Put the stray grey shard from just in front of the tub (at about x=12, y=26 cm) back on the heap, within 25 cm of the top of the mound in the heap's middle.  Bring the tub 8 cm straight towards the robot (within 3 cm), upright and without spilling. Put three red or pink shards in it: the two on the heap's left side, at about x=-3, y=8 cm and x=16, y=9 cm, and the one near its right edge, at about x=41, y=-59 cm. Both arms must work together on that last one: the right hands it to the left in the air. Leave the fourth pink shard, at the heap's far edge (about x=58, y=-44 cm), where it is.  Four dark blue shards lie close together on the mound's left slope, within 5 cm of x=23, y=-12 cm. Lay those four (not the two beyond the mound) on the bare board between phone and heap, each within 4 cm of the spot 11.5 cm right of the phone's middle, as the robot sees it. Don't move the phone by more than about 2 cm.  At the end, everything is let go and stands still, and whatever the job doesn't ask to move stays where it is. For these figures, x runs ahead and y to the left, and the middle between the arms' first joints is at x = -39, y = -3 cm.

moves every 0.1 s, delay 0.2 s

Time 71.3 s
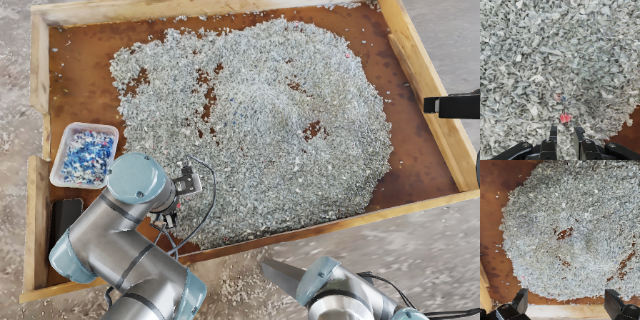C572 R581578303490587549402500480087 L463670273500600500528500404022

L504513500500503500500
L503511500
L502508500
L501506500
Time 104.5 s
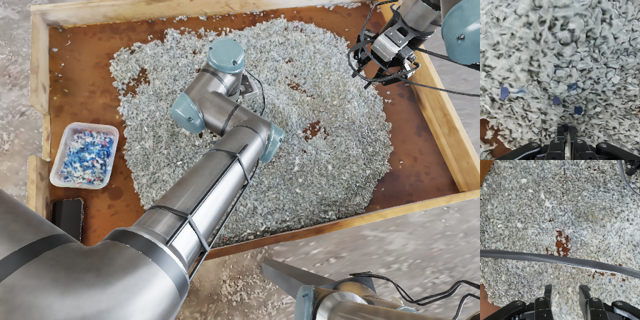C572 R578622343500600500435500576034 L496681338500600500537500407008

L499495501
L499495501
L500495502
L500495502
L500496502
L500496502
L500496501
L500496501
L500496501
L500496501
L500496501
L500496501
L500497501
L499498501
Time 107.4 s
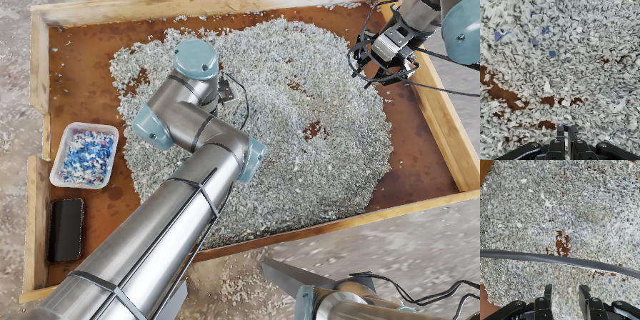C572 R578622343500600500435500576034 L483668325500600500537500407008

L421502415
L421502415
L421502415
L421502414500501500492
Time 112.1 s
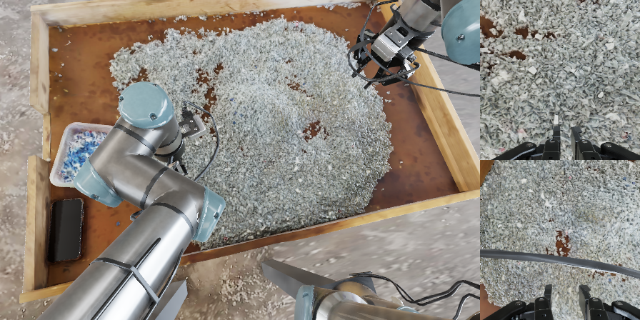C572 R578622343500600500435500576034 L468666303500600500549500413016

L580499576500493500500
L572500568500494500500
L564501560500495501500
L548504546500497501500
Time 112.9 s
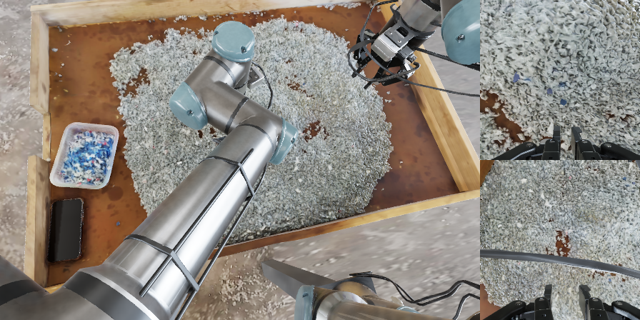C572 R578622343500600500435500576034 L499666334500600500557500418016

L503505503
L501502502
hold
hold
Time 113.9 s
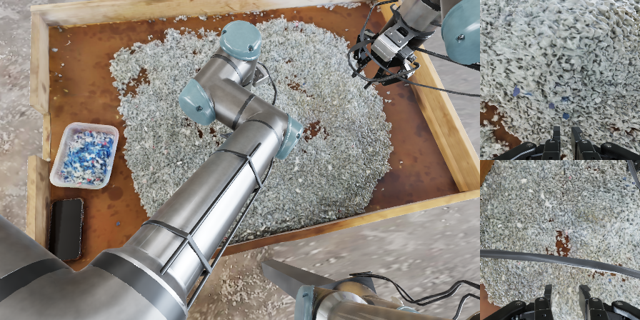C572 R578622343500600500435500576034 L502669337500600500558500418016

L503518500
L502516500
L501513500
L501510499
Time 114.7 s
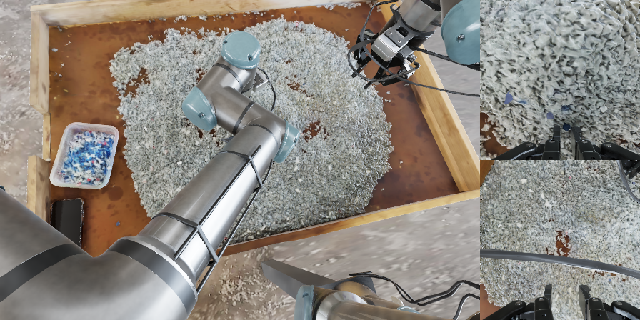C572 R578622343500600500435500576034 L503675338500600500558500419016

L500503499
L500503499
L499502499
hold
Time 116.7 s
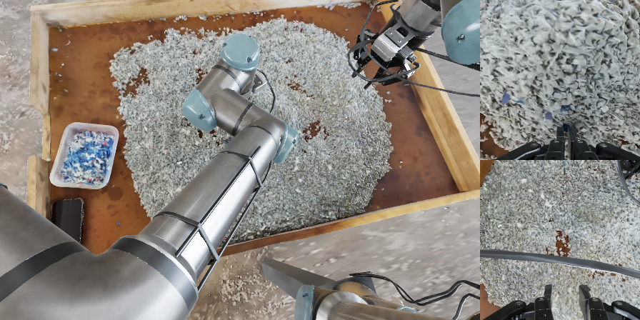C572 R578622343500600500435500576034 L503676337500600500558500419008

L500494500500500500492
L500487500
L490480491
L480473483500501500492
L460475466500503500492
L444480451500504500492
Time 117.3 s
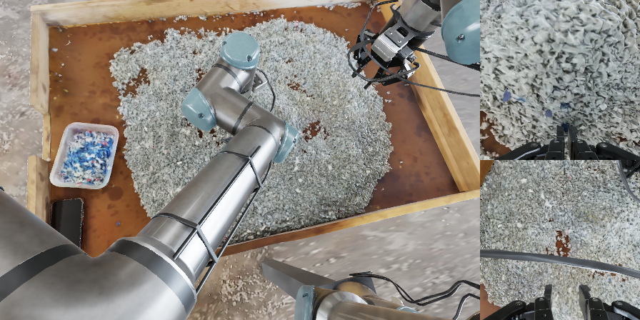C572 R578622343500600500435500576034 L503674337500600500558499419008

L430486439500506500492
L422491432501507500492
L417495428501508500492
L414497426501508500492
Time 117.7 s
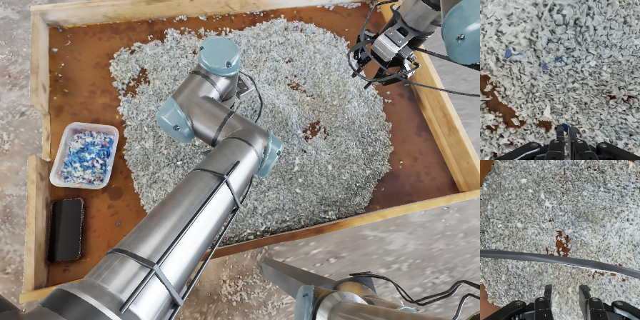C572 R578622343500600500435500576034 L491670326500600499556499417008

L413499425500509500492
L413499424500509500492
L413500424500509500492
L413500423500509500492
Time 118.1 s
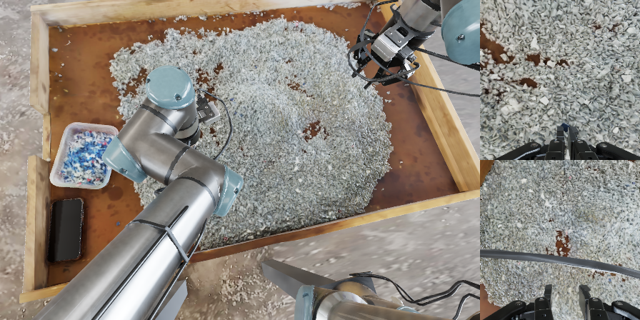C572 R578622343500600500435500576034 L470669308500600500550500413008

L413500423500509500492
L413500423500509500492
L416506425501508500492
L418512427501507500492
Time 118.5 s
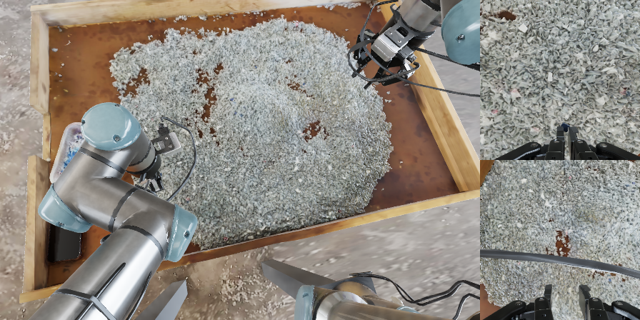C572 R578622343500600500435500576034 L449669290500600499543499410008

L433522441501506500492
L447530453500504500492
L465531469
L479529482
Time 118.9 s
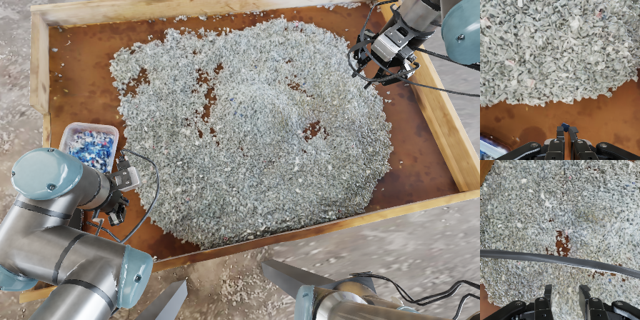C572 R578622343500600500435500576034 L432670274500600500538500407008

L489523490
L495518495
L498511498500500500514
L500507499500500500508
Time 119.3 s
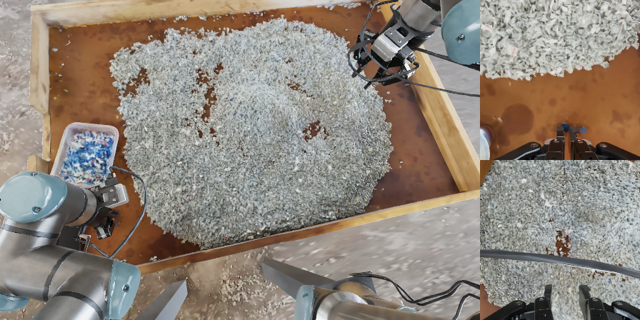C572 R578622343500600500435500576034 L424678267500600500536500407008

L500503500500500500508
L500502500500500500508
L500501500500500500506
hold
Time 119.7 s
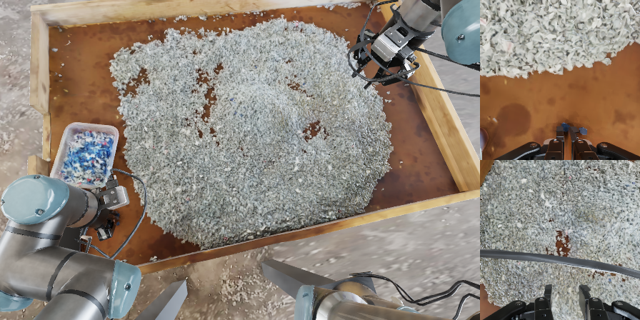C572 R578622343500600500435500576034 L423680266500600500536500407009

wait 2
L500493500
L500486500
L507471507
L514458514
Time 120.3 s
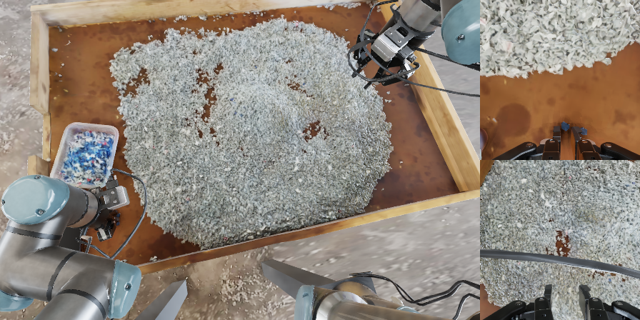C572 R578622343500600500435500576034 L423680266500600499536499407016

L532456531501499500500
L549458546
L563468559501497500500
L573477569500497500500
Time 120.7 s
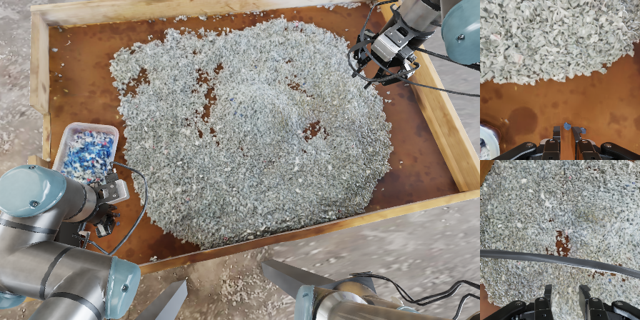C572 R578622343500600500435500576034 L427672269500600499536500407016

L579485574500496500500
L582491576500496500500
L584494577500496500500
L585495578500495500500
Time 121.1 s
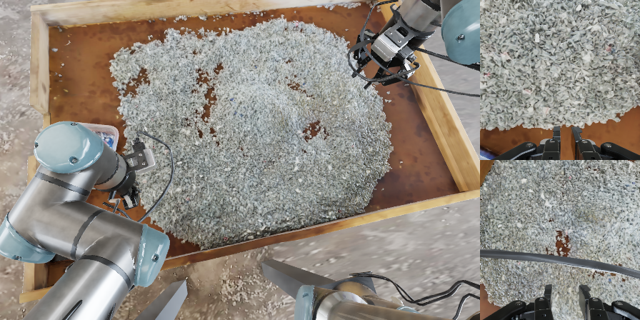C572 R578622343500600500435500576034 L442666285500600500538500408016

L585496578500495500500
L585496578500495500500
L585496578500496500500
L585496578500496500500
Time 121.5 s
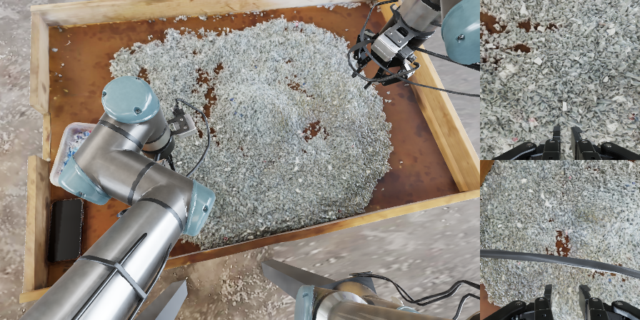C572 R578622343500600500435500576034 L460665302500600500541500409016

L585497578500496500500
L584497577500496500500
L576499569500497500500
L568500562
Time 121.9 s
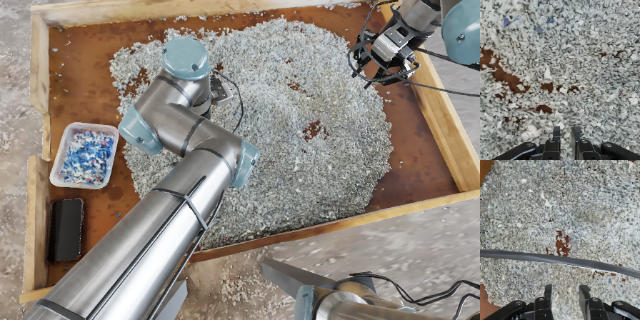C572 R578622343500600500435500576034 L482664324500600500545500411016

L552503547
L539506535
L525507522
L515508513
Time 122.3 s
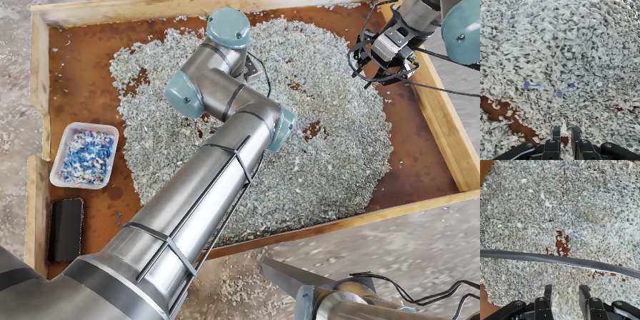C572 R578622343500600500435500576034 L498664339500600500547500412016

L509506507
L505504503
L503502501
L502501500
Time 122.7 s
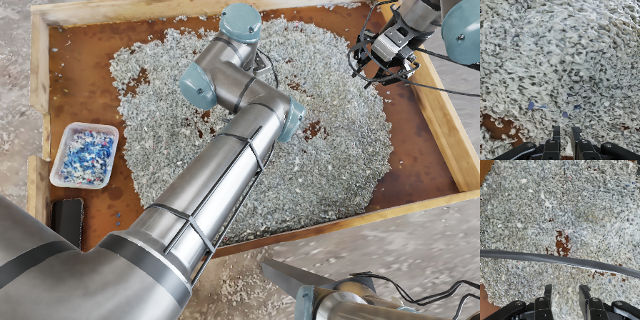C572 R578622343500600500435500576034 L502665343500600500547500412016

L502500500
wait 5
L502503501
L503507501
L503511502
L504514502
L504515502
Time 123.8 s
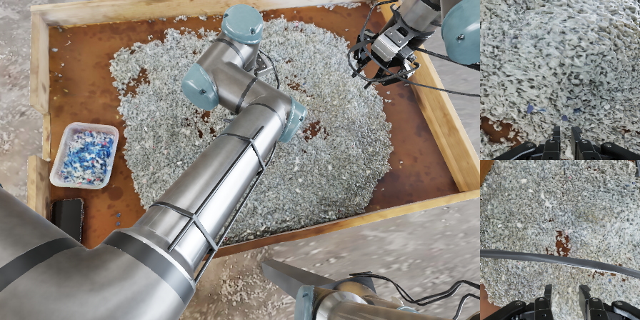C572 R578622343500600500435500576034 L503666344500600500547500412016

L503515502
L502513501
L501512500
L500509500
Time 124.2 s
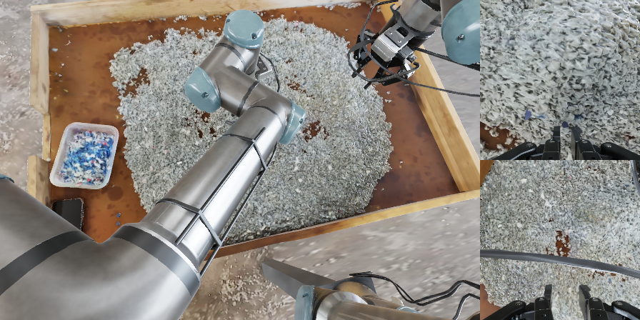C572 R578622343500600500435500576034 L504670344500600500547500412016

L500507499
L500506499
L499504499
L499504499
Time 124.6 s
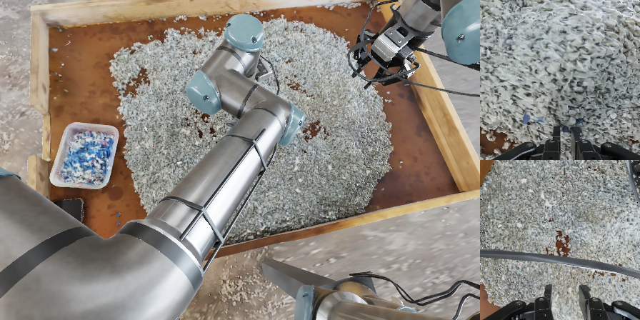C572 R578622343500600500435500576034 L505672345500600500547500412016

L499503500
L499502500
L499502500
hold
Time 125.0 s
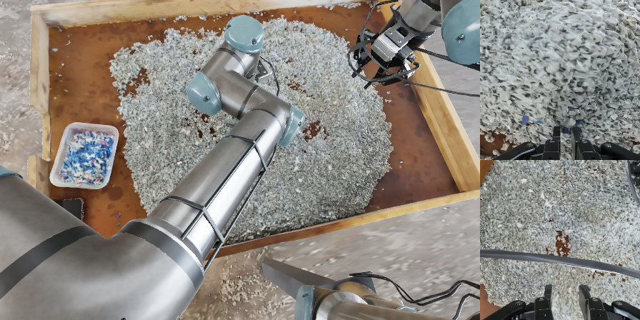C572 R578622343500600500435500576034 L505672344500600500547500412016

hold
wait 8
L499501499500500500484
L499500499500500500484
L500500499500500500484
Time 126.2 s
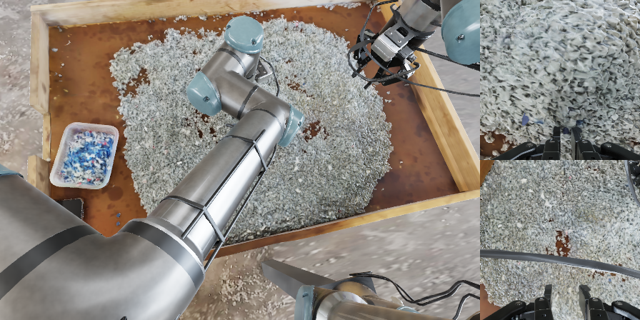C572 R578622343500600500435500576034 L505673345500600500547500412016

hold
L499497498500500500490
L499497498500500500493
L499497498500500500493
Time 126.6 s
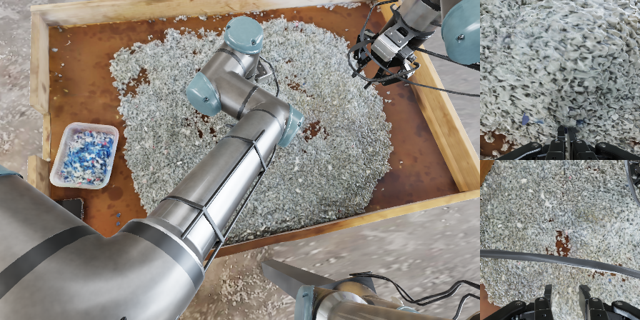C572 R578622343500600500435500576034 L505673344500600500547500412007

L499497499500500500493
L500497499
L500498499
L500498499
L500497499
L500497500
L500497500
L500497500
L500490500
L500483500
L490476490
L480470480
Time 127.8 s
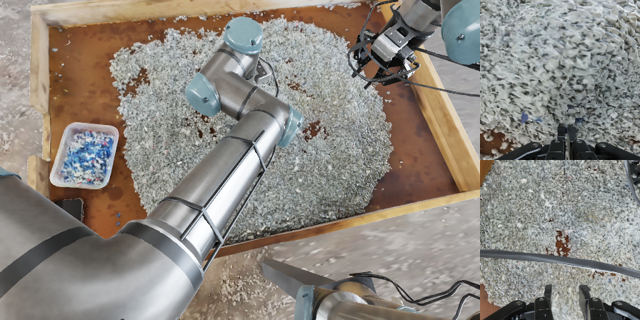C572 R578622343500600500435500576034 L504673344500600500547500412007

L461474461500501500493
L445479445
L432485433500503500493
L424491426500503500493
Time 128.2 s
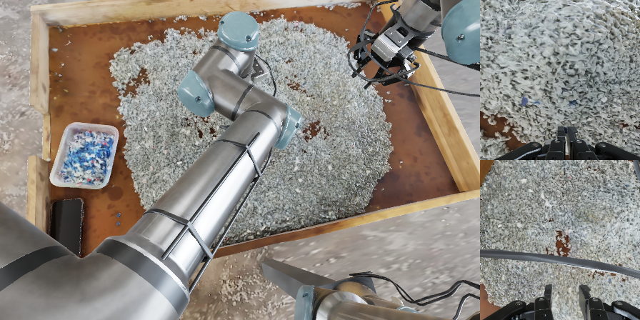C572 R578622343500600500435500576034 L500667339500600500547500412007

L420494421500504500493
L418497419500504500493
L417498418500504500493
L417499417501504500493
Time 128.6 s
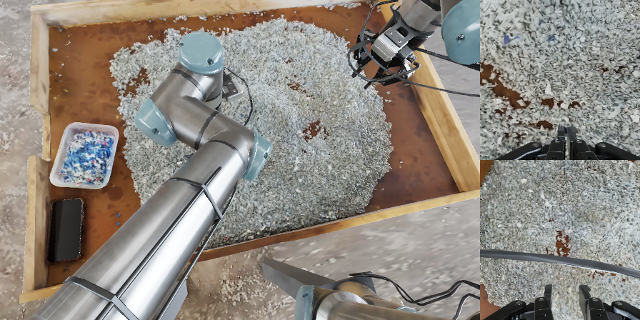C572 R578622343500600500435500576034 L483664322500600499545500410007

L416499417501504500493
L416499417501504500493
L416499417500504500493
L417500417500504500493
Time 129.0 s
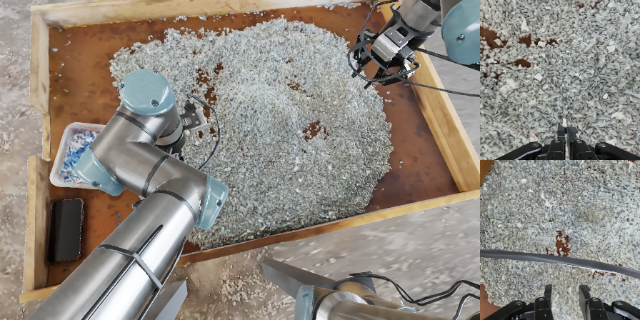C572 R578622343500600500435500576034 L463664302500600500542500409007

L417501417500503499493
L417502417500503499493
L421513421
L425523424500503500493
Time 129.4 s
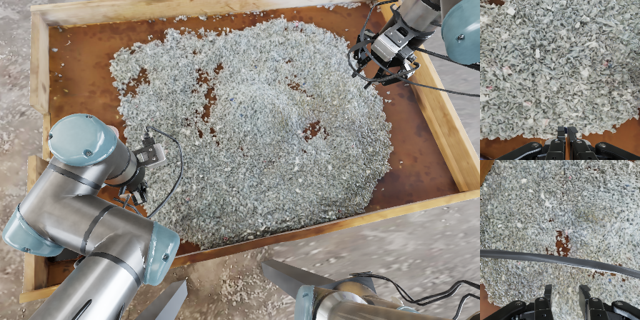C572 R578622343500600500435500576034 L443664282500600500539500408007

L442534440
L457543455
L473540472
L484536484
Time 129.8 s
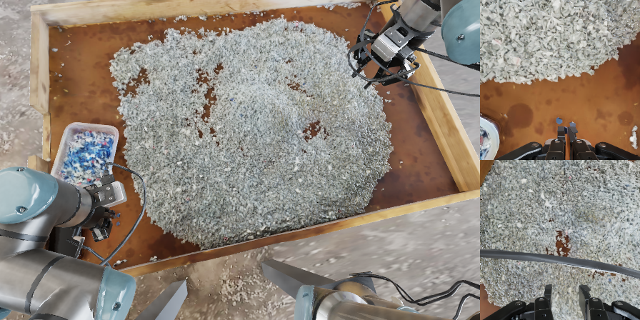C572 R578622343500600500435500576034 L425669264500600499537499407007

L492527492
L496519496
L498512498501500500514
L499507499501500500509
